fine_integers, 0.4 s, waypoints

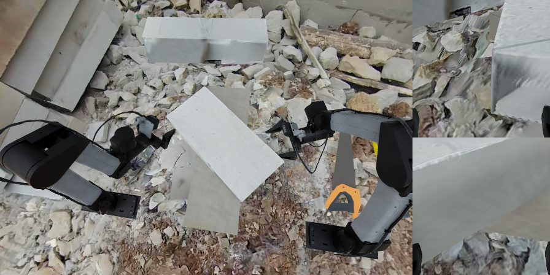R 293 -171 132, -27 89 -38, 96 27 -4, 98. L 320 260 138, 82 -43 -39, -46 -89 0, 98. Camera 52 -3 831, 32 11 -94, 14 -99 -7
29303,-17145,13207,-12616,-16143,-7949,9820,31990,25986,13841,23524,-5831,15566,9789

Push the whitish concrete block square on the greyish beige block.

29276,-17155,13167,-12617,-16142,-7899,9820,32075,26124,14081,23577,-5741,15646,9820
